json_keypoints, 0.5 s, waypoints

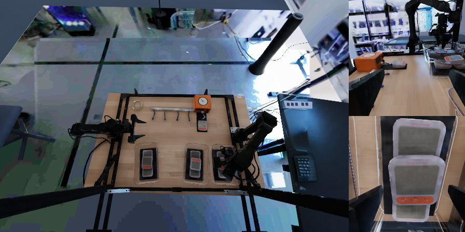R -201 -310 97, 0 -1 -100, 4 -100 1, 80. L -1 218 185, 1 -100 0, -100 -1 -6, 80. Camera -275 24 1013, 41 0 -91, 1 -100 1
{"right": {"points": [-201.2, -309.1, 216.9, -202.5, -260.4, 96.4, -199.0, -360.1, 97.4]}, "left": {"points": [-1.4, 337.7, 185.8, -50.5, 217.4, 182.5, 49.2, 218.0, 188.0]}}

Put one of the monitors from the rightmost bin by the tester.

{"right": {"points": [-203.1, -309.2, 190.9, -204.6, -272.1, 70.6, -200.9, -348.5, 71.3]}, "left": {"points": [-1.4, 337.8, 185.7, -50.6, 217.5, 182.4, 49.1, 218.0, 187.9]}}
